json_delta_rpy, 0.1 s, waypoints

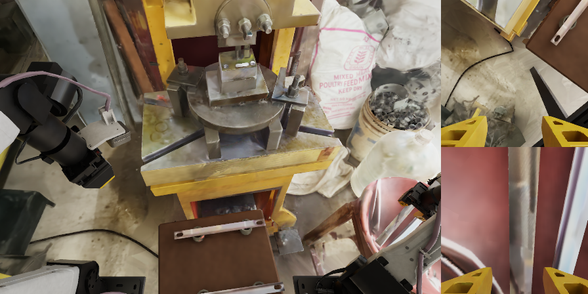R 254 -607 563, 14 0 -99, -76 -64 -11, 36. L 211 243 894, 13 -13 -98, -72 -70 0, 39. Camera -59 -19 1347, 58 2 -81, 0 -100 -2

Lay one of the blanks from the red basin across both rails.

{"right": {"position": {"x": 0.0, "y": 0.5, "z": -0.1}, "rotation": {"roll": -0.1, "pitch": 0.0, "yaw": 0.1}}, "left": {"position": {"x": 1.6, "y": 1.1, "z": 2.9}, "rotation": {"roll": -0.6, "pitch": -0.8, "yaw": 0.6}, "grip": 0.43}}
